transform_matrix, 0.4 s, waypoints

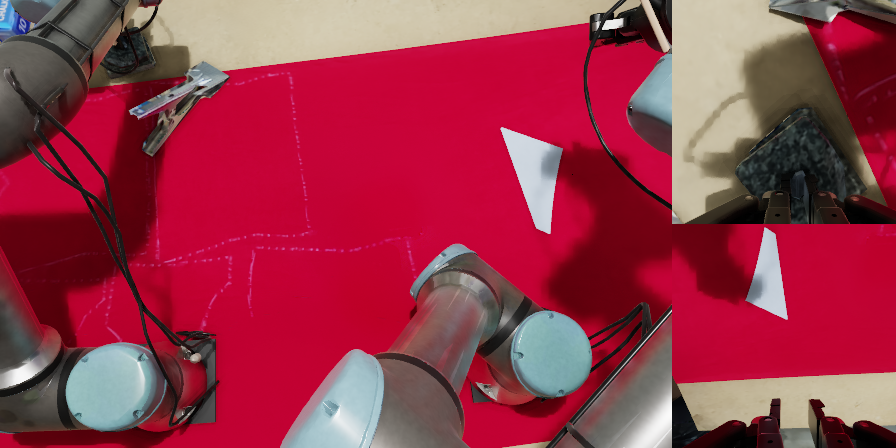R 373 -374 410, 46 -1 -89, 0 100 -1, 26. L 705 411 44, -1 0 -100, -94 35 1, 14. Camera -14 -5 945, 30 -1 -95, -7 -100 -1
right matrix: -0.886 0.004 0.464 0.373 -0.003 1.000 -0.013 -0.374 -0.464 -0.013 -0.886 0.410; gripper: 0.026
left matrix: -0.348 -0.938 -0.009 0.705 -0.938 0.348 0.003 0.411 0.001 0.010 -1.000 0.044; gripper: 0.014

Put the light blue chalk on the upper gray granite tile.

left matrix: -0.346 -0.938 -0.007 0.703 -0.938 0.346 0.003 0.409 0.000 0.008 -1.000 0.045; gripper: 0.000
